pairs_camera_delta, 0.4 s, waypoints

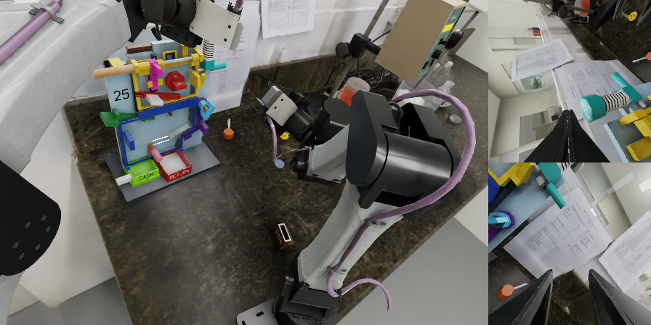R 51 -162 651, -63 -70 34, 63 -72 -29, 41. L -64 -272 507, 37 -34 87, -34 82 46, 0. Camera 597, 20 -64 -74

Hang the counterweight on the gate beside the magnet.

R: position x=+25 y=+22 z=+51 rotation rx=-17.6 ry=+0.9 rz=+19.4 grip=+7 | L: position x=-1 y=+0 z=+2 rotation rx=+0.3 ry=-0.3 rz=+0.0
